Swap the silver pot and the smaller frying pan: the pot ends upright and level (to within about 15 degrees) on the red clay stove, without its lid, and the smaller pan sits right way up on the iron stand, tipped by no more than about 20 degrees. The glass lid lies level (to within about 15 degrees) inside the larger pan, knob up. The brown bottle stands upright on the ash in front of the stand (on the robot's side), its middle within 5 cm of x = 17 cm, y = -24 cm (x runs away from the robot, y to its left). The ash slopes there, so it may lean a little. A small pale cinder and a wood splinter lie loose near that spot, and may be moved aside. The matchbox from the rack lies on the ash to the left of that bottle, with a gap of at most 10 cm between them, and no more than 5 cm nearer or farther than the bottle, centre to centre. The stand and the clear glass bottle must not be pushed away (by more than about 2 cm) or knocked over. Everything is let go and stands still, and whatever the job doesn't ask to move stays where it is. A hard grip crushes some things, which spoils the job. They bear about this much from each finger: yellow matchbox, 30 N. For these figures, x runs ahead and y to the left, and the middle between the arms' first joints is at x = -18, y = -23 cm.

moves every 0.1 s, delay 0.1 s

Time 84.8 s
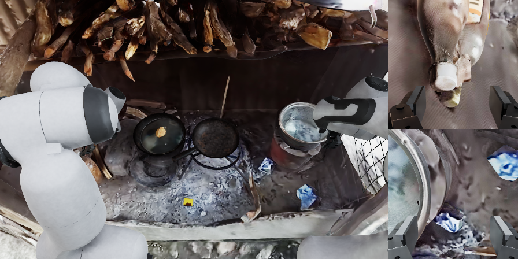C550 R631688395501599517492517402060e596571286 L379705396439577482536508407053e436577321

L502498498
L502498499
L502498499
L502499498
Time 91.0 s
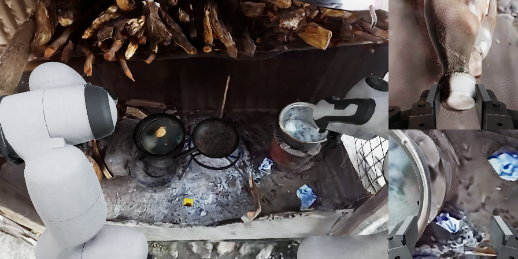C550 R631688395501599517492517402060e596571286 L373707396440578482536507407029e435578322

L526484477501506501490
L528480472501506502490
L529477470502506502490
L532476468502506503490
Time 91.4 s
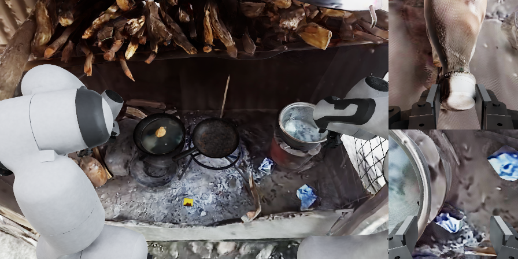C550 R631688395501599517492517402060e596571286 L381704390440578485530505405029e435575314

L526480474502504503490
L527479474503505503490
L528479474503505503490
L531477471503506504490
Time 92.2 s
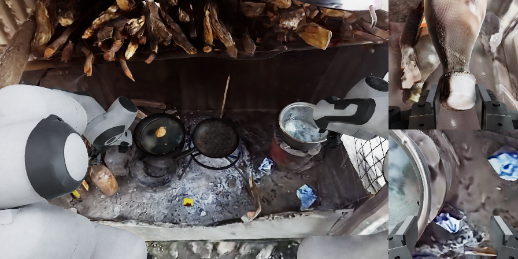C550 R631688395501599517492517402060e596571286 L399696375440579490520503402029e433570290

L527481481504505504490
L530482481505505503490
L534483482504505503490
L540484480504506502490
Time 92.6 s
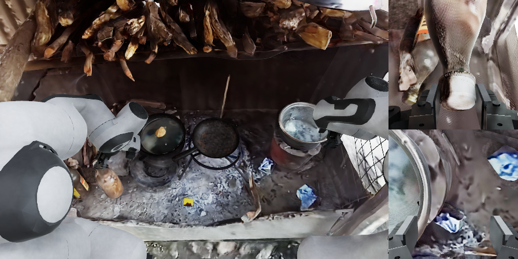C550 R631688395501599517492517402060e596571286 L408692370438579495513504401029e431570280

L533486484504505502490
L535487486504505502490
L536488487504505502490
L541488487504506503490
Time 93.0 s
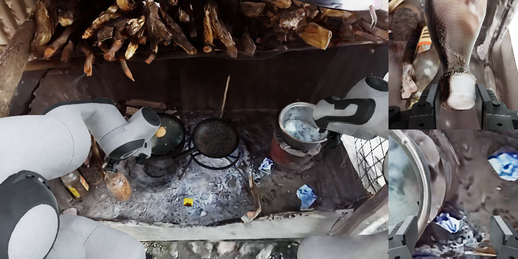C550 R631688395501599517492517402060e596571286 L419691365439579500505504400029e430571273

L533490490504505503490
L535491492504505503490
L537492493504505502490
L542492494504506502490
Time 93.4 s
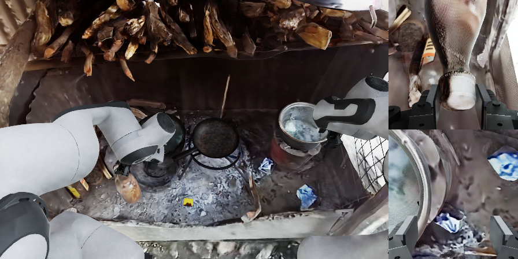C550 R631688395501599517492517402060e596571286 L431690363439579505498504400029e429572270

L534492495504505503490
L535492496504505503490
L537493496504505503490
L542493497504506502490
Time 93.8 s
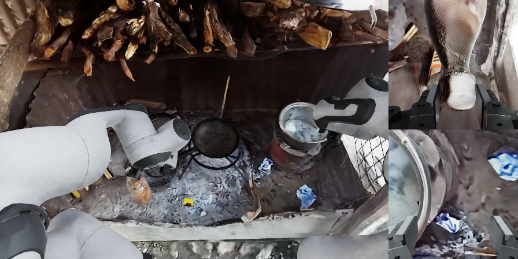C550 R631688395501599517492517402060e596571286 L442690360439579510490504401029e429572270

L535493499504504502490
L537493500504505503490
L540493501503505503490
L546495501503506503490
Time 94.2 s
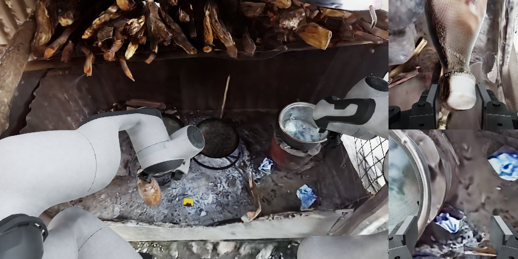C550 R631688395501599517492517402060e596571286 L453689358441579516481506402029e429572270

L539496502503504503490
L541500504502504503490
L543502504502504503490
L549504505502506503490
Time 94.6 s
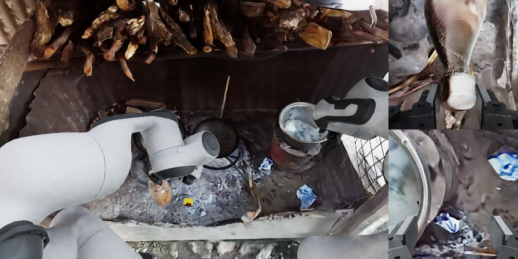C550 R631688395501599517492517402060e596571286 L464688357443579522473507404029e431571272

L542505505502504503490
L545507506502505503490
L547509506502506502490
L552511507502507502490
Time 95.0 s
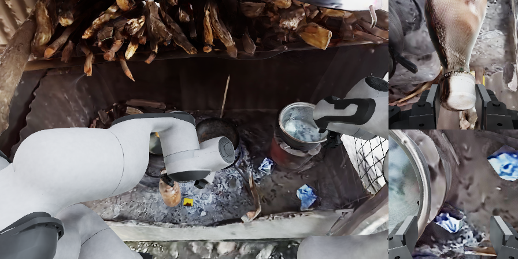C550 R631688395501599517492517402060e596571286 L475689357444578527465507407029e436570277

L545510507503506501490
L547512508503507501490
L549513510503508501490
L552514512504509501490
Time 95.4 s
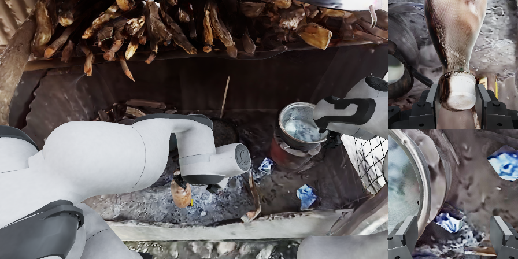C550 R631688395501599517492517402060e596571286 L487691357446578531457506410029e442570282

L544512512504508501490
L546514513505508501490
L548515514505510501490
L552516514505511501490
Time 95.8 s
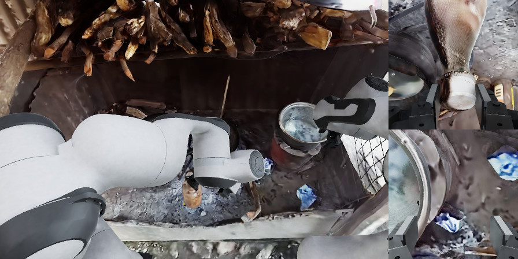C550 R631688395501599517492517402060e596571286 L498693358449578537449507415029e449570288

L553519513505510501490
L551522513505509500490
L539520511504506500490
L531522511503504500490
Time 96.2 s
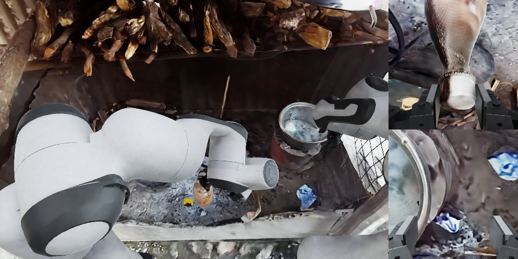C550 R631688395501599517492517402060e596571286 L510697359453577543440508420029e456572294

L524524510503503500490
L519525510504502499490
L517525509504501499490
L515523508504501499490
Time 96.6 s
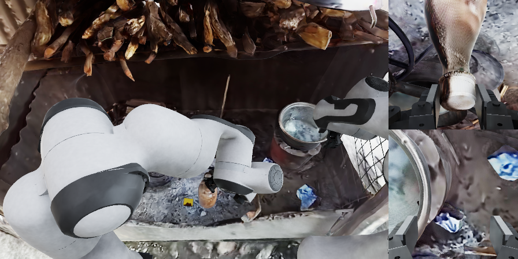C550 R631688395501599517492517402060e596571286 L513703360454577544438507422029e461573298

L513517508504501499490
L513515508504501499490
L512514508504500499490
L512514507504500498490
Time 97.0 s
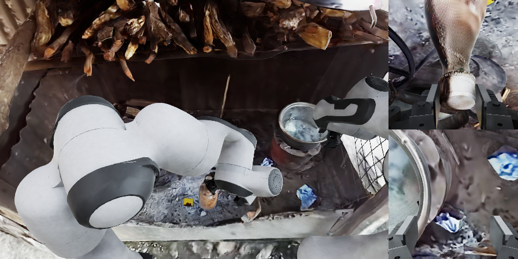C550 R631688395501599517492517402060e596571286 L514706361453577544438507422029e463575301

L512515507503500498490
L511516507503500498490
L511515508503500499490
L510512508504500499490
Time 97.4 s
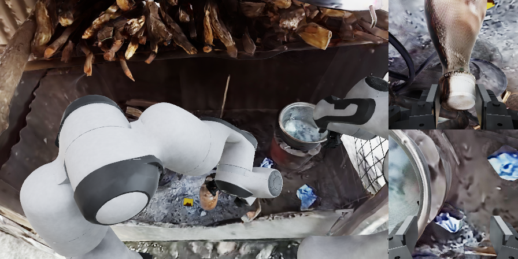C550 R631688395501599517492517402060e596571286 L514709360453577544438507422029e465575303

L510510508504500499490
L510508508504500498490
L509506508504500498490
L509506508504500498490
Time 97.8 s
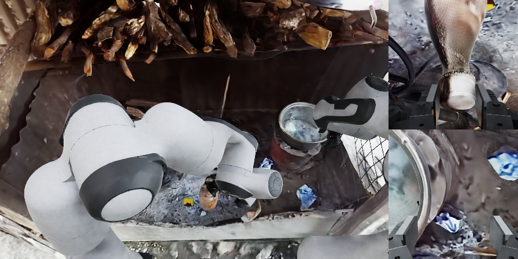C550 R631688395501599517492517402060e596571286 L515710361454576545438508422029e466576304

L508506506
L506506503
L504506501
L503506500
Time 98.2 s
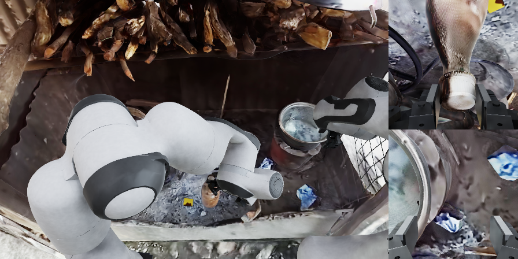C550 R631688395501599517492517402060e596571286 L516709362454576547438510423029e467576304

L502506500
L502506500500500500540
L502506500499500500540
L502506500499500500540
